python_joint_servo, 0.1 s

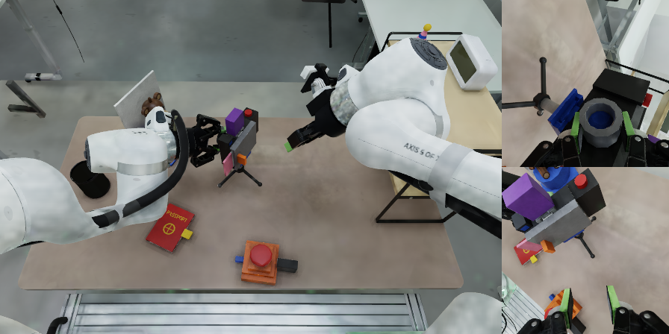R joints 55 -24 -26 -131 9 131 -8, 445 -119 280, 17 44 -88, 58 -77 -27, 45. L joints -20 -9 -9 -135 -108 154 16, 518 58 200, 47 -75 -46, 49 -21 84, 47. Camera -2 3 879, 53 -2 -85, 0 -100 2
right.servo_j([0.966, -0.419, -0.451, -2.286, 0.165, 2.285, -0.147])
right.gripper.move(0.045)
left.servo_j([-0.343, -0.152, -0.163, -2.362, -1.883, 2.681, 0.276])
left.gripper.move(0.047)

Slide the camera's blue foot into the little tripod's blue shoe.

right.servo_j([0.965, -0.419, -0.450, -2.286, 0.166, 2.285, -0.147])
left.servo_j([-0.352, -0.132, -0.184, -2.337, -1.950, 2.727, 0.377])
left.gripper.move(0.007)
